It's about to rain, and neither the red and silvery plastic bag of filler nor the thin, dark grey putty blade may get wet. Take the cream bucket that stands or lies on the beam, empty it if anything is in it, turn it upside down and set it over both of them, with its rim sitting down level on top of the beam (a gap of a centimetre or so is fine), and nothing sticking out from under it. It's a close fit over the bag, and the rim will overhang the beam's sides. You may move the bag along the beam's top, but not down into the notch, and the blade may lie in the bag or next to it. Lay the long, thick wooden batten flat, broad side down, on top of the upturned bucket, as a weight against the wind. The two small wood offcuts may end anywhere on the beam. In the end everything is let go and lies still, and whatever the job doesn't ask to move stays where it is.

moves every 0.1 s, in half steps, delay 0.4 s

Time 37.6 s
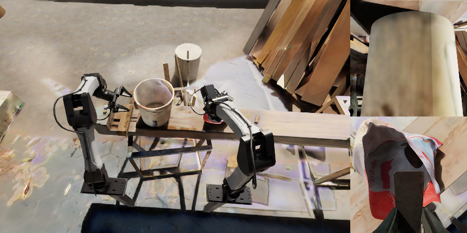C558 R557695382531585543571509430023 L439702403584554496505500600098

hold
hold
hold
R508528508
R515554517
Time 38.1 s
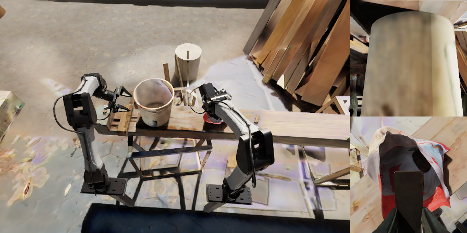C558 R555693385532583547571512431023 L439702403584554496505500600098

R523574521
R525582517
R523568517
R513540515
R509532514
R508532510
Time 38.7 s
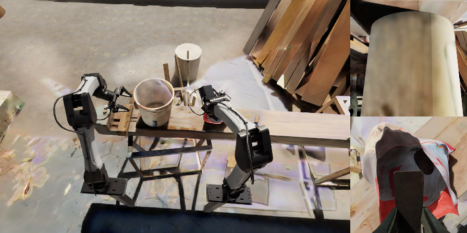C558 R557699387532582547571511430023 L439702403584554496505500600098

R510540504496496504490
R510542500494496504490
R508538498494496504490
R508536500496498504490
R508536500496498504490
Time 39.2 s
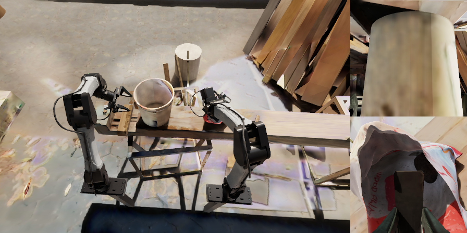C558 R559705390533581548571513430023 L439702403584554496505500600098

R508536498494498504490
R508530496494498504490
R504524494494498504490
R504522492494498504490
R504522490494498504490
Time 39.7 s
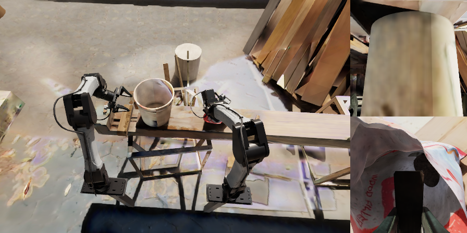C558 R560710392533581548571513431023 L439702403584554496505500600098

R503522488494498504490
R503522488492498504490
R504516490494498502490
R502508496
R500506496
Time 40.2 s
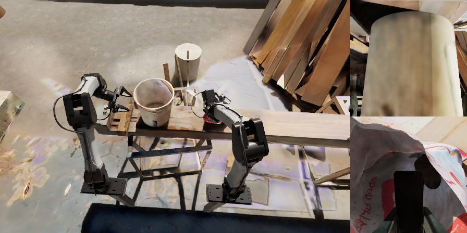C558 R560711392533581549571513431023 L439702403584554496505500600098

hold
hold
hold
R500500498500500500514
R500500498500500500512
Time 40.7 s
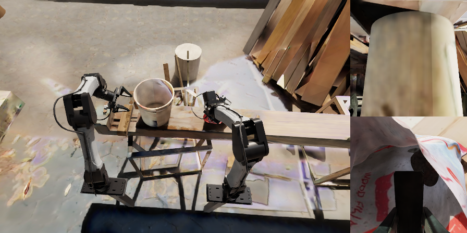C558 R561713391531583547571512431023 L439702403584554496505500600098

R500500498500500500510
hold
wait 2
R492470492
R485442483
R479416473
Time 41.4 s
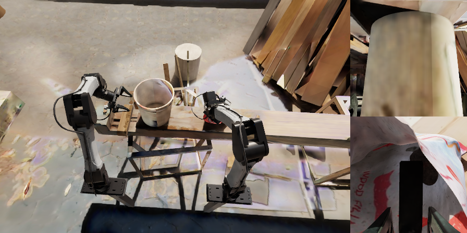C558 R561713391531583547571512431035 L439702403584554496505500600098

R479414483
R469406485508500510500
R467410483507500516500
R465418482505498518500
R453424490509494530505
R448436496512492539505
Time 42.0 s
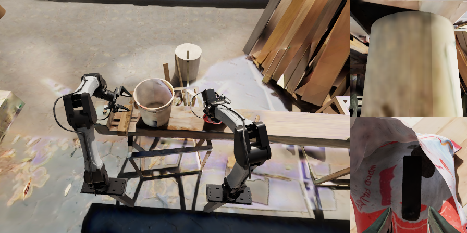C558 R558706388530583546572512432035 L439702403584554496505500600098

R442448503514490547507
R440452511516488551500
R439450517519486555505
R441452519519488555500
R439458519519486557505
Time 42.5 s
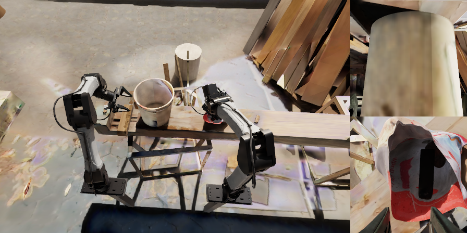C558 R552696387517585550572524435039 L439702403584554496505500600098

R435458519519484557500
R433460521521484557507
R431458523521484557505
R427460525523482557507
R427462527523480557505
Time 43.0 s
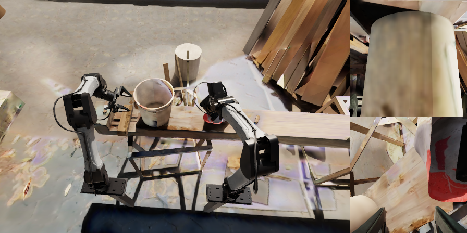C558 R543692389488582556566549443047 L439702403584554496505500600098

R423474532523476557508
R420488536521474557506
R416510538518472551510 L506502500
R416524536516470547508 L512504499
R429512529518474539500 L512504499
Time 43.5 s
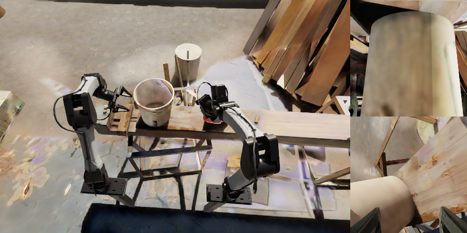C558 R533692392459570558552571452058 L439702403584554496505500600098

R431506529520474537506 L518506499
R429502527522474537506 L524506497
R441496523519478531500 L522502497
R441500513515480531507 L522500499
R442494511516484533506 L520496499
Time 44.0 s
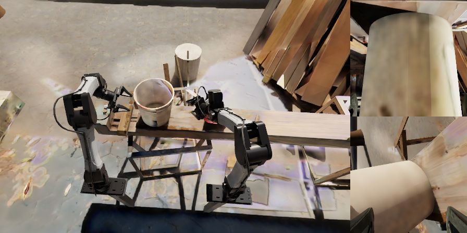C558 R521701397436554554538584461070 L439702404584555497504499600098

R448490508515486531500 L518496499
R452492504514490533507 L522494497
R456486502514494533507 L524492499
R460480504513496531500 L522490499
R462478502514498533506 L522486499
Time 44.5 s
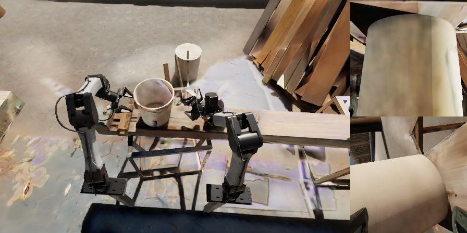C558 R513707401423540550527591469080 L442705404583555496505501600098

R466474500514500535506 L522484501
R470476497512502534500 L522482499
R472474497512504534506 L524480501
R474470499512506536506 L524478499
R478470501512508534500 L522478499504498496500
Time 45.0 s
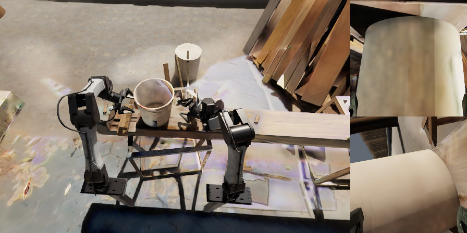C558 R508711402418525552512595472090 L445707404583555495505502600098

R484472501511506526500 L516476499504498496500
R488470501511504516500 L512474499506498496500
R492470502511502512500 L510472500506498496500
R492478500508500508500 L510472498506498496500
R492484498506500506500 L510472498506500496500
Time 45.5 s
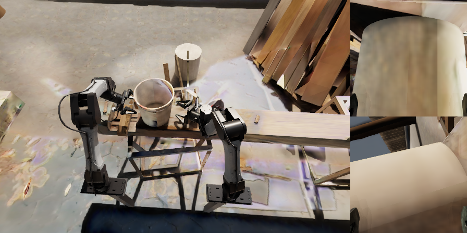C558 R504712401417510554494596473097 L448709404583556494505503600098

R492488498 L510472498506500496500
R492494498 L508474500504500496500
R494498498 L506484498
L504494498
hold
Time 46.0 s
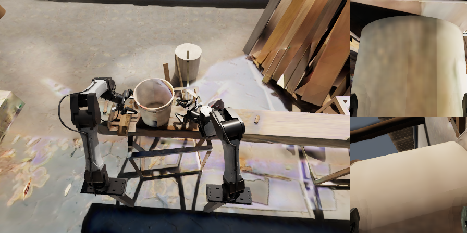C558 R504709401417504556489597477097 L448708404583555495504502600098

hold
hold
hold
R482504503498500498500 L518498499502500500500
R466508506 L538494498502500498500
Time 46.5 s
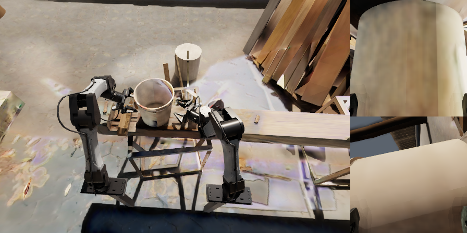C558 R503708401417503556488597478097 L449705404584554496504501600098

R456492494502492500500 L544484498504502494500
R457476486508486504500 L540474502506502490500
R463464480510482504500 L536470498503504486500
R455454472516478505500 L542468492503506482500
R451446470514476505500 L544458490501508482500
R448440466514474505500 L545450488499508480500
R450432468514474503500 L546438490501508482500
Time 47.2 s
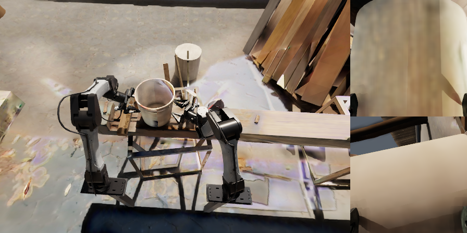C558 R499708401417502556488597478097 L453705403584554497503501600098

R450422468516472503500 L544426490503508482500
R453406472524466503500 L540410494513510483500
R455392476534460502500 L536398494523510487500
R455404474532460503500 L536410492521510487500
R454422468526464501500 L538428488515510487500
R458442464520470499500 L539452488509512488500
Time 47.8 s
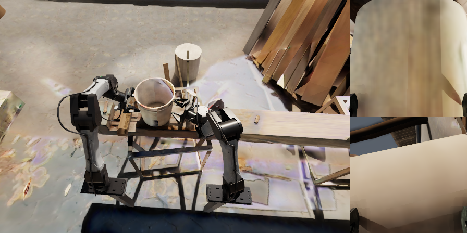C558 R499707401417502556487597478097 L453703403584554497503501600098

R460454462516474499500 L541464486505512488500
R460456464516474499500 L541464486505512488500
R460456464516474499500 L541464488505512486500
R460456464516474499500 L541464488505512486500
R460456464516474499500 L541464488505512486500
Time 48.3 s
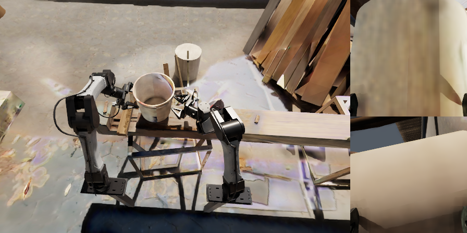C558 R498699403414496551487598485097 L452695404584554501502494600098

R454422458526464499500 L546440490513514485500
R448388452536456498500 L550414492521518485500
R448366454546450498500 L548392492531518487500
R450360452552448498500 L548380490539518488500
R450374450554448496500 L547388486543518488500
R452394450554450494500 L547402488548520490500
R456418450554454492500 L551422486547522488500
R460436450556458491500 L553438482545524486500
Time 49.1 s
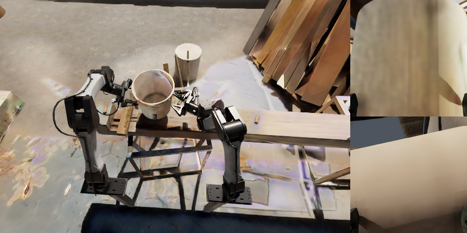C558 R498692404411493545488599492097 L452688406584554504503487599098

R464448448554462490500 L557450479547526484500
R468454449556468489500 L559454479549528484500
R472450451555474487500 L561458481549530482500
R476444455559478487500 L565456481551530482500
R482444457559482487500 L567456479553532480500
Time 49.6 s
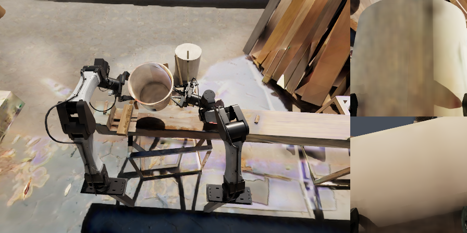C558 R497679403405487527491598515097 L452676405583554515506464593098

R486442459557484487500 L571450477553534476500
R488442461555488487500 L573446479553534476500
R490444462553490488500 L573448479551534474500
R490452464551492488500 L573454479549534476500
R490460464547494488500 L573458479547536476500
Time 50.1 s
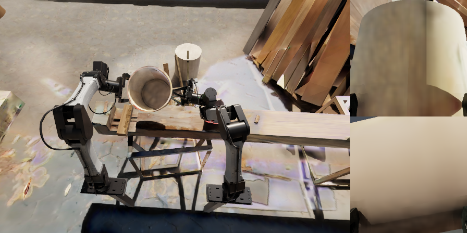C558 R497678400401490514496593537097 L452676404583551523511445583098

R492466464545494488500 L573464477545536478500
R492468466545494488500 L573468475543536478500
R492468466545494488500 L573468473543534478500
R493466468545494488500 L575466473541534478500
R495464470545494488500 L575464471541534478500
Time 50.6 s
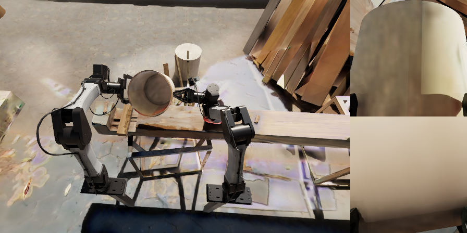C558 R500676398401496512503583556097 L455675405586542528513428568098

R497462470545494488500 L577464470541536478500
R497462470545492488500 L577466468541536478500
R497462470544492490500 L577468468539536480500
R499458472544492490500 L579472466539536480500
R499454474546492490500 L579476466537536480500
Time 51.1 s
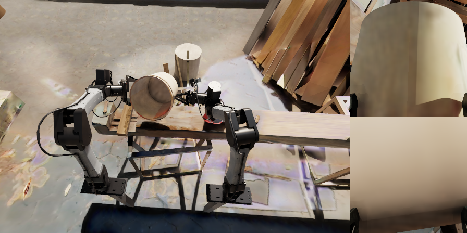C558 R503678396401503512511571569097 L458677405589534531512417555098

R499450476546492490500 L579480466537536480500
R499446478546492490500 L579482468537536482500
R501442478546490490500 L581480468537538482500
R503442478545490488500 L583478466537538482500
R505438476545490488500 L584476462537538484500
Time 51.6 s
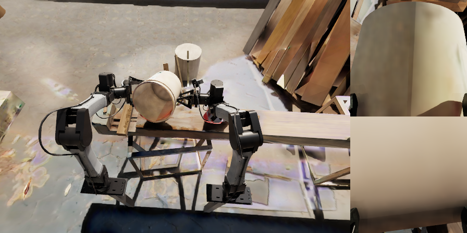C558 R506678395401509514517558580097 L462679405591525532511410541098

R505436474546488490500 L584476460539538484500
R507434472546488490500 L586476460539538484500
R507434472546488490500 L586476458539538486500
R509434472543488488500 L586474458541536486500
R509432472545488488500 L586470458543536488500
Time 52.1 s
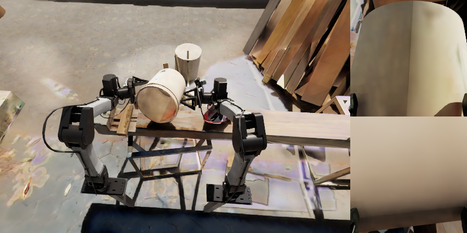C558 R511677394402515516521544587097 L468678406593516532507404526098

R509432472543488488500 L586468458543536488500
R505434472539488488500 L584468460541534488500
R503436472536488490500 L580464460542534490500
R493438472532488495500 L570464461538532492500
R491438472528488497500 L568464459536530494500
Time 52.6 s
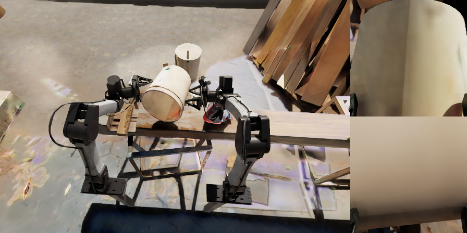C558 R518674394404521519525527593097 L474675407596506529503401511098

R491438472528488499500 L568466459534530494500
R493438474526488499500 L568466459534530492500
R493438474528488499500 L570468459536530492500
R493438474526488497500 L570468459536528492500
R489440474524488499500 L564468459534528494500
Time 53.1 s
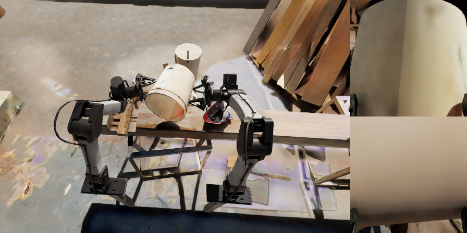C558 R522672393406527522527515595097 L478674407597500525500400501098

R483442475520488501500 L560470457530526495500
R479444475518488503500 L556474457526526497500
R477448475516488505500 L554476459524524497500
R477448477516488505500 L552478460524524497500
R477448477514488505500 L552478460524524497500
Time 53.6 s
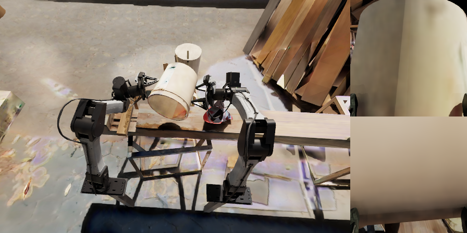C558 R525670393408530524527507596097 L481672407597496523498400494098

R477448477514488505500 L552478460524524497500
R477448477514488505500 L554478459524524497500
R477448477514488505500 L552478460524524497500
R489444474520488501500 L570466451536530494500
R501438474524490495500 L587454440548536492500
R513426473534488490500 L599444439560538489500
R517418469538488488500 L605438437565536487500
R519416467541488486500 L605436435569536487500
R518416465541488484500 L605438431571534487500
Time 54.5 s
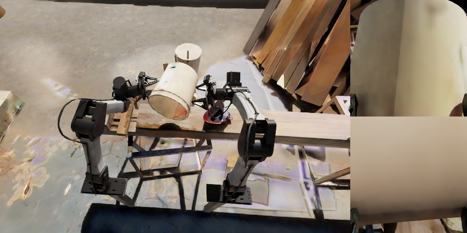C558 R526670393408531525527504596097 L483671407597495522497400492098

R516416463541488484500 L605440431572534489500
R514416463541488484500 L605442429572534489500
R512416461541488484500 L603448429570532491500
R508418462541488486500 L601452427568532491500
R502420462541488488500 L597458431564528491500
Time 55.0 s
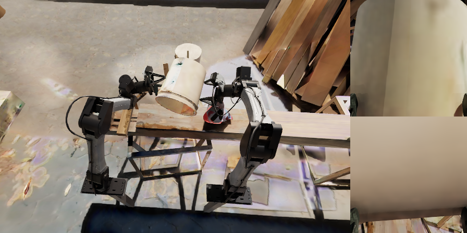C558 R535663393413538532527483595097 L492664407598487513491405471098

R498422462541488488500 L595464434562526491500
R495422468543486488500 L593466438562522491500
R493420472547486488500 L591466440560520489500
R491426472546486490500 L591470442560520489500
R489434470544486492500 L591474442560520489500
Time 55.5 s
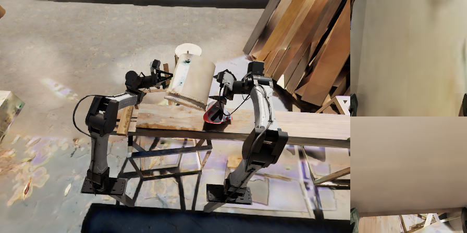C558 R545655392421544543524458588097 L501656406598482502485416448098

R489438468544486494500 L593480442558518491500
R487444469544484494500 L593484440558518491500
R487446471544484494500 L595488442556518491500
R485444471546484494500 L595488442558518491500
R484450467546482496500 L597496439558518491500
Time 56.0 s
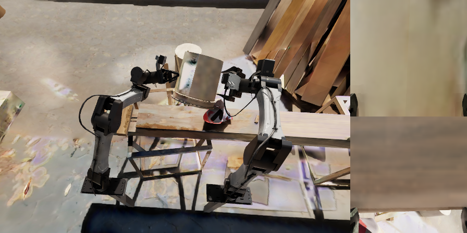C558 R552649392431546556518437575097 L509650405598479494481433429098

R484454465546480498500 L601500435558520493500
R482458463544476500500 L603508435554518494500
R480462463542474502500 L601512437552518494500
R476468463540472504500 L599514437548516494500
R474470461538470504500 L597516437548516494500
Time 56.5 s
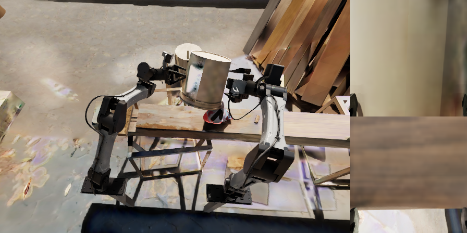C558 R560647391440541568512420559097 L517648404597482485478453415098

R472470461538468504500 L597516435546516496500
R470468461536468504500 L595514438544516494500
R468472461536466504500 L595516438544514494500
R466474460534466502500 L595520440542514494500
R466480460532466503500 L597524441542512496500
